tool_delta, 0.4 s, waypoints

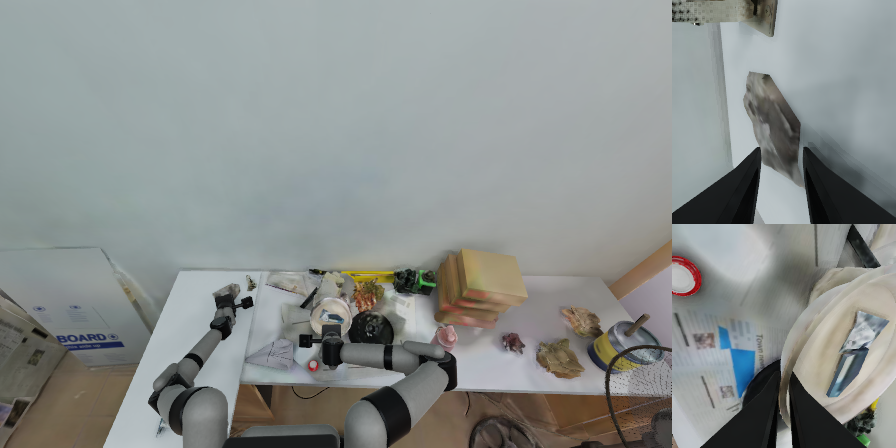R 11 1066 439, -2 88 47, -2 -47 88, 7. L -439 1163 637, -22 64 73, 18 77 -61, 32. Camera 1204, 2 72 69, 100 -3 0

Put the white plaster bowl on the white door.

R520497500500503495493 L500493485500500500501
